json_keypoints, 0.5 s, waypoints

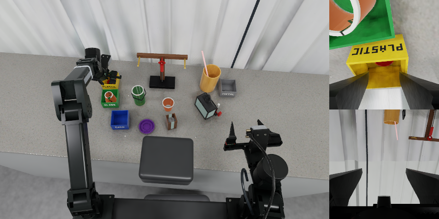R 256 -246 280, 99 6 -15, -7 99 -7, 84. L 588 306 53, 42 -7 -91, 17 99 0, 47. Camera -17 17 920, 45 1 -89, 2 -100 0
{"right": {"points": [137.1, -253.5, 297.7, 259.4, -297.8, 283.6, 251.6, -193.9, 276.2]}, "left": {"points": [537.7, 313.8, 161.2, 593.6, 338.7, 52.7, 582.4, 272.7, 52.4]}}

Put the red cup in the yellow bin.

{"right": {"points": [175.4, -248.4, 272.0, 304.4, -246.1, 250.0, 257.4, -154.5, 232.3]}, "left": {"points": [528.5, 313.7, 185.0, 584.1, 339.0, 76.3, 572.5, 271.9, 76.1]}}
